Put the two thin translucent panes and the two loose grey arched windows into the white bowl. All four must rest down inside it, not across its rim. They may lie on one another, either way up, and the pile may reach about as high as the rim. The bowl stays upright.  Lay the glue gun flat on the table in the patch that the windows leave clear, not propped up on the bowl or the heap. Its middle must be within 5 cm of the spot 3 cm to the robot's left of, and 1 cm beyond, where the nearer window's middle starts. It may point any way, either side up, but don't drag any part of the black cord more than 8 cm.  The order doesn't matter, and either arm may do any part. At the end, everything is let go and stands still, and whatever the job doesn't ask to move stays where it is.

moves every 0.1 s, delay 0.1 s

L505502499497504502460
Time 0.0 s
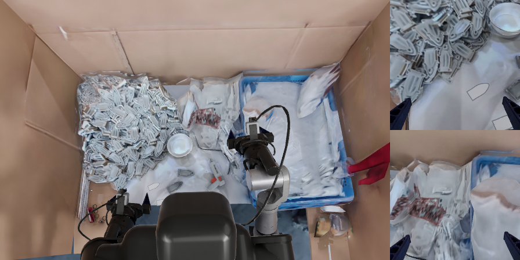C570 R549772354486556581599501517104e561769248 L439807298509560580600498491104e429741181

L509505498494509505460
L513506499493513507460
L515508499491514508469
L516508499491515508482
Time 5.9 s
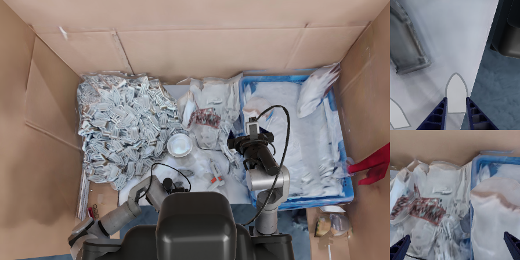C570 R549772354486556581599501517104e561769248 L463841292500600501522501402023e416764253

L499502497
L499502498
L499501498499500500506
L499501498
L499502498
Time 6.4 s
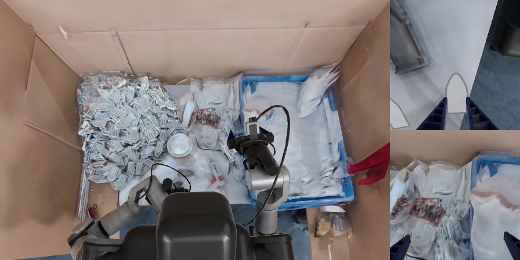C570 R549772354486556581599501517104e561769248 L463841291500600501522500403023e416764253

L499502498
L499501498
L499501498
L499502498
L499502498
L499501498
L499501498
L499502498
L499502498
L499501498
L502492510501499500504
L506482522502499500500
L511473539504498498500
L514471547505498498500
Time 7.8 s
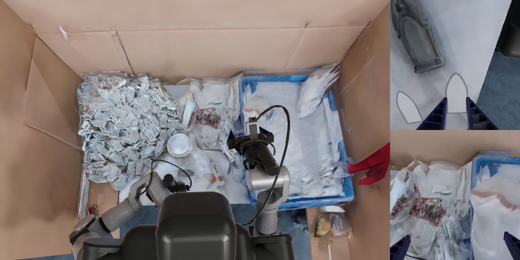C570 R549772354486556581599501517104e561769248 L466835299501600503524502403023e417763258

L511478545505498498500e507489533
L511485537504498498500e504488530
L507489534504498500500
L505493522
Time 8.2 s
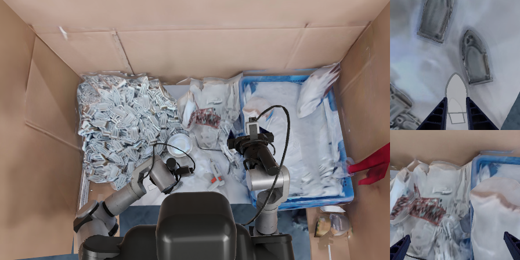C570 R549772354486556581599501517104e561769248 L471828315503600509527508404023e421759269

L506495523502499499500
L508496530502499499500
L511495537503498498500e511488524
L507498523e505490517
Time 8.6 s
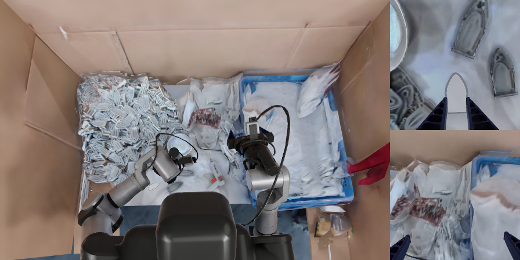C570 R549772354486556581599501517104e561769248 L475826326505599512528510405023e425757275

L505499523502499500500
L507501529503499500500
L510499536504499499500
L505500524
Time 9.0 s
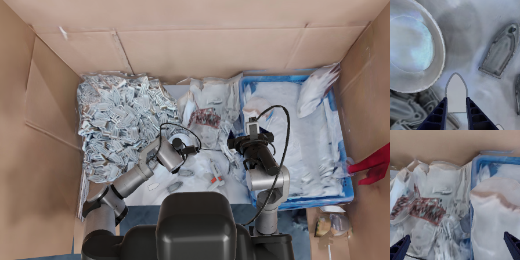C570 R549772354486556581599501517104e561769248 L478826338506599516530514405023e430753282

L505504523502498499500
L507507526
L506506527502499499500
L504505519
